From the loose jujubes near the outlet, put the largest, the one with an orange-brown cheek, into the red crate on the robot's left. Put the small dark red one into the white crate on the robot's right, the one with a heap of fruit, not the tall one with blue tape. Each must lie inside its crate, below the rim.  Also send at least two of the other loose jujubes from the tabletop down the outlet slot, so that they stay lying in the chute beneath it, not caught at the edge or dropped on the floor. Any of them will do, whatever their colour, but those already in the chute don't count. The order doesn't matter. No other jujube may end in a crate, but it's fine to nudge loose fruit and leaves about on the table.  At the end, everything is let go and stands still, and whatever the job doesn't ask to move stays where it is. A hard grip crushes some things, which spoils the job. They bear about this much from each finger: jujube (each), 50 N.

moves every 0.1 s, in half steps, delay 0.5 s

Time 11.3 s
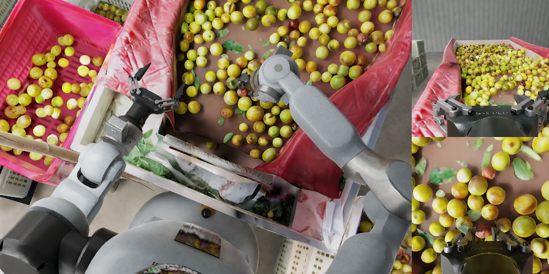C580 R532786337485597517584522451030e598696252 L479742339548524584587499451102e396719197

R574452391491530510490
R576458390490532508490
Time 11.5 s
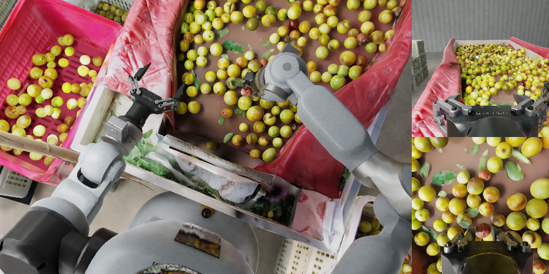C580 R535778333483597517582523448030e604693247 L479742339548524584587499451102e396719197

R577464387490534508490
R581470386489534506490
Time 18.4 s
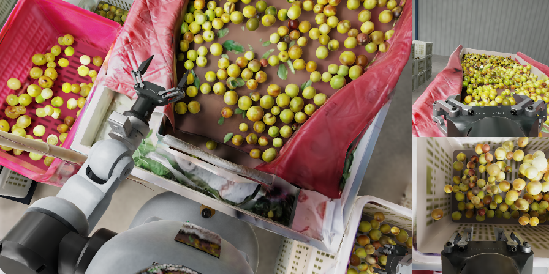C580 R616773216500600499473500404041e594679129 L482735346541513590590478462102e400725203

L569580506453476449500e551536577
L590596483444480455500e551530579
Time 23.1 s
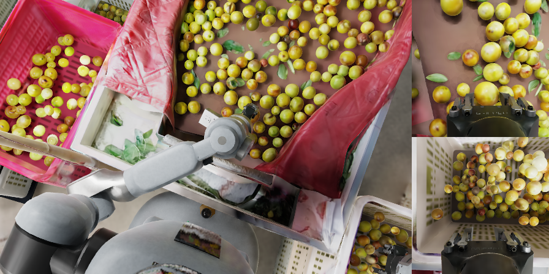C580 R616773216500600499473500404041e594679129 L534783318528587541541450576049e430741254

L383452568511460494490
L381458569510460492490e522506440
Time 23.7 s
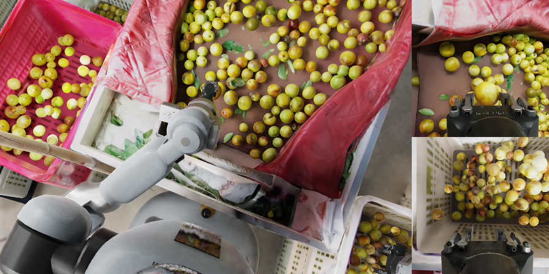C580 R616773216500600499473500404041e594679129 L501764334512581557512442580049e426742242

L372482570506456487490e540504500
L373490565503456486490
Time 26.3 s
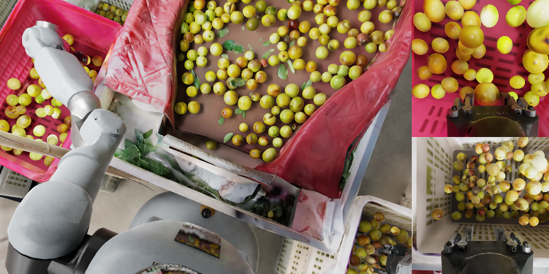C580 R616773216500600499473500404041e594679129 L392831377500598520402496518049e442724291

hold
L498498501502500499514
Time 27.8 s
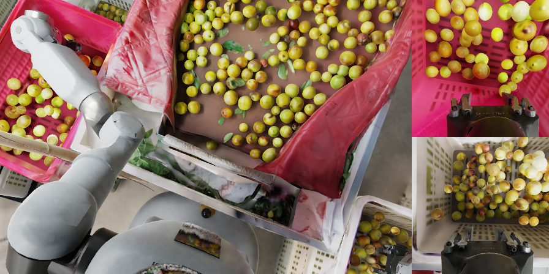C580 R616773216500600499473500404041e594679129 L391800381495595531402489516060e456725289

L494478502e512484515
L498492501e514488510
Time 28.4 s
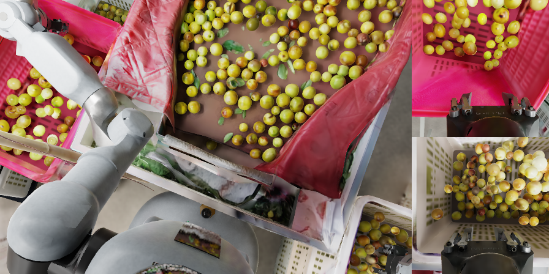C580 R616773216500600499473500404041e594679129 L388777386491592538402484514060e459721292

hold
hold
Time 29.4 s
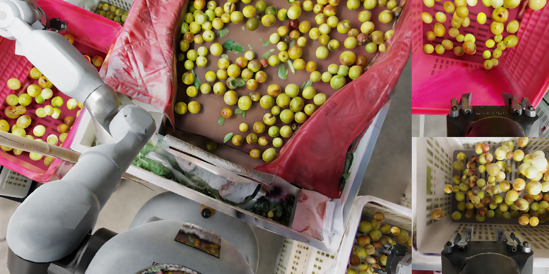C580 R616773216500600499473500404041e594679129 L389777386491592539402484514060e460721293

done
